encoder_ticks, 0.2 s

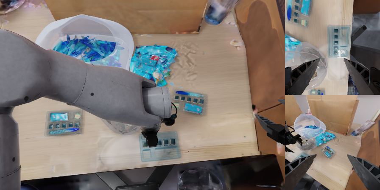R joints 13 57 -8 -129 53 31 50, 251 -394 330, 74 31 -59, 40 -92 2, 82. L joints -23 -94 40 -103 -110 45 -1, 271 -71 136, -1 -3 -100, -100 1 1, 66. Camera 94 -31 848, 41 -4 -91, -10 -99 0
2199,2693,1954,581,2651,2405,2621,82,1785,973,2502,875,801,2560,2041,66

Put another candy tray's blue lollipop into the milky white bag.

2199,2693,1954,581,2651,2405,2621,82,1732,1025,2535,824,835,2533,1990,57
